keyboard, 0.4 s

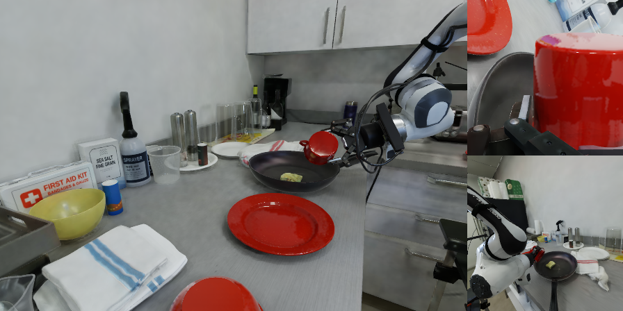R 271 216 690, -96 27 4, -20 -80 56, 82. Camera 363, 0 32 95, 100 1 0

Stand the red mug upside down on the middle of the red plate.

> a33 f10 s37 k11 e1 l1 x39
